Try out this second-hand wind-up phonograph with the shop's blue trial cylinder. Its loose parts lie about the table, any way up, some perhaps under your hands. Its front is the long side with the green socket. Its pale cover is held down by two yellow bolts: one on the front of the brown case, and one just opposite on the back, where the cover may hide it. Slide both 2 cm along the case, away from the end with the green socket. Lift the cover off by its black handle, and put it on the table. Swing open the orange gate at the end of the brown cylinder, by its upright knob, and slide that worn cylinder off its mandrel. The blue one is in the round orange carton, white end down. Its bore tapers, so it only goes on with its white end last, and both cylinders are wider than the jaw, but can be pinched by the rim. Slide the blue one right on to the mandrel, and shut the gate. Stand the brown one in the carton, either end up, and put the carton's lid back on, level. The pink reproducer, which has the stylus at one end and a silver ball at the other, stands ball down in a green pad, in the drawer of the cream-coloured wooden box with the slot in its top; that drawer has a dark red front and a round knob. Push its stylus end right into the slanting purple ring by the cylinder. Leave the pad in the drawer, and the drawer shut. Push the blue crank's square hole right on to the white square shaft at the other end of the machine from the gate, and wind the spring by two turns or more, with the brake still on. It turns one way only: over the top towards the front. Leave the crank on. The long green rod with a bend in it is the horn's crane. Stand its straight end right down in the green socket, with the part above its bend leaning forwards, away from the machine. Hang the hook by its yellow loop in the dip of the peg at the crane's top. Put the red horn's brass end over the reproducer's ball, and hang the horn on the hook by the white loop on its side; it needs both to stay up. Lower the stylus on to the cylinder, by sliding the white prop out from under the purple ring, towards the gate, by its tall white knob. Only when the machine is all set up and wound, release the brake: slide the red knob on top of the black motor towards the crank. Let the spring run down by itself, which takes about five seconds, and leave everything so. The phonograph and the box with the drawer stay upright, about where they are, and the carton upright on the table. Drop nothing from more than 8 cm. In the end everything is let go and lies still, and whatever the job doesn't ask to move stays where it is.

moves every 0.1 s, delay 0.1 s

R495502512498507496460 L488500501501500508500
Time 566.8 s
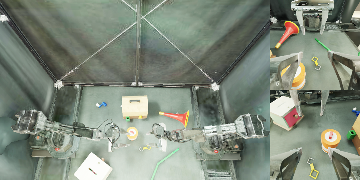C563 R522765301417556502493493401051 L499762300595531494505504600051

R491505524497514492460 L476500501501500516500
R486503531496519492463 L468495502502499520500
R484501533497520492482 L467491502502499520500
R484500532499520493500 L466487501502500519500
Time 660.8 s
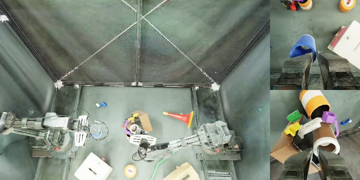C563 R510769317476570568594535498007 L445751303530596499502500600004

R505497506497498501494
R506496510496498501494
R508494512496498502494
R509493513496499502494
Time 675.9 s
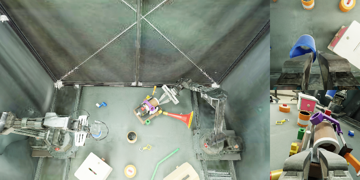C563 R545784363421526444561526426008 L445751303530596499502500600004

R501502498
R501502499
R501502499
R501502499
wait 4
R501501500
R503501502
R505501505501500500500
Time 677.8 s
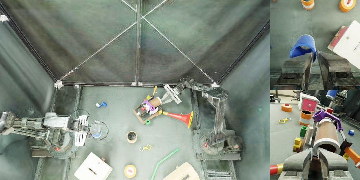C563 R549785364421525444562526426008 L445751303530596499502500600004

R499498504
R498498503
R498498504
R497498504
R497498503
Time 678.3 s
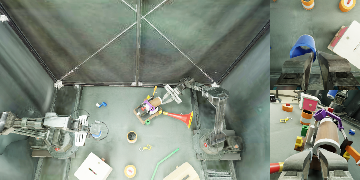C563 R550785364422526443562526426008 L445751303530596499502500600004

R497497503
R498497503
R498498502
R498498501
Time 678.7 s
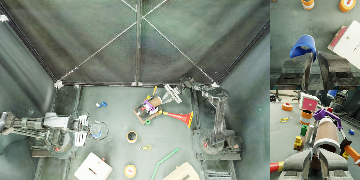C563 R550785365422526444562527426008 L445751303530596499502500600004

hold
hold
hold
hold
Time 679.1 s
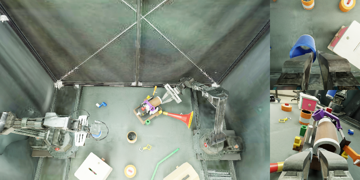C563 R549785365421526444561527426008 L445751303530596499502500600004

R503500502
R506500503
R509499504500501500500
R511500505
R512500505500502500500
R512500504500503500500
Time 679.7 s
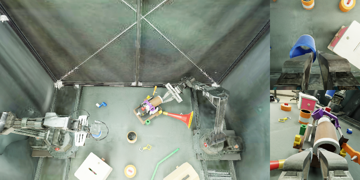C563 R551784367420525445560527425008 L445751303530596499502500600004

R512500502500504500500
R512499501500504500500
R508498500
R508498500501502500490
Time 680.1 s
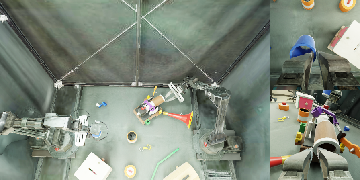C563 R555785369418525449557525422008 L445751303530596499502500600004

R508498499501503500493
R508498499501503500494
R508498499501504500494
R509498499501504500494
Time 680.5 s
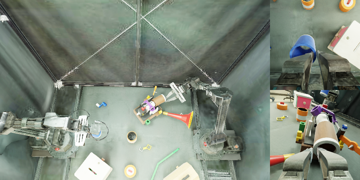C563 R557785369416526452554525420007 L445751303530596499502500600004

R508498499501504501494
R506498499
R503498498
R502498497
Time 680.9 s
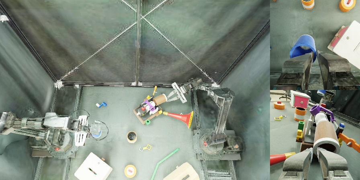C563 R558785370414525456550526417007 L445751303530596499502500600004

R502499497
R502499497
R501499498
R501499498
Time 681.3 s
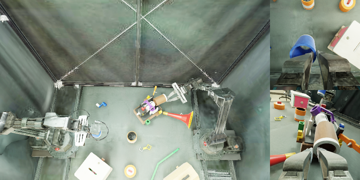C563 R559784369414525456550526417007 L445751303530596499502500600004

hold
hold
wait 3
R510497500500506500494
R520494500500512500494
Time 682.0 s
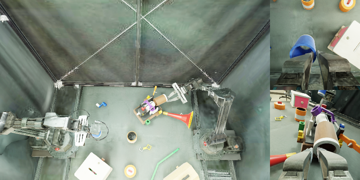C563 R559784369414525456550526417007 L445751303530596499502500600004

R524489500503510495494
R523486497506504491494
R515474489508496487494
R510465482509491485494
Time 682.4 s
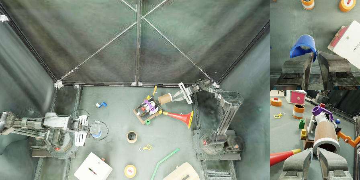C563 R567779368412533465544528415007 L445751303530596499502500600004

R502459476511489484494
R496457472513488484494
R490458471514488485494
R487461472514489485494
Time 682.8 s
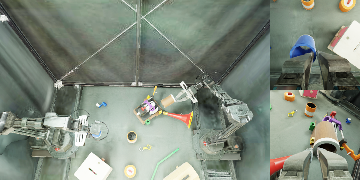C563 R569765359425554461560529425007 L445751303530596499502500600004

R482468473515490485494
R477473472515490485494
R473481474515491486494
R470487476515491488494
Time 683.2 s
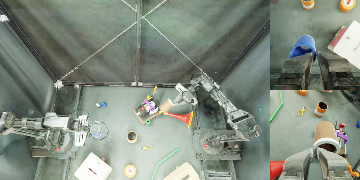C563 R563753348442573464574528438007 L445751303530596499502500600004

R477493485511494492494
R475498486511495493494
R470502485513495492494
R470502485512494493494
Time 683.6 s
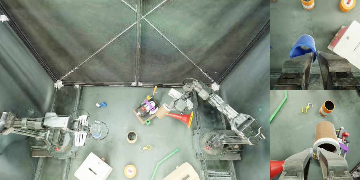C563 R556751340454584472582527449007 L445751303530596499502500600004

R468505484512494494494
R466509486513495494494
R466511486513495494494
R464513485513495495494
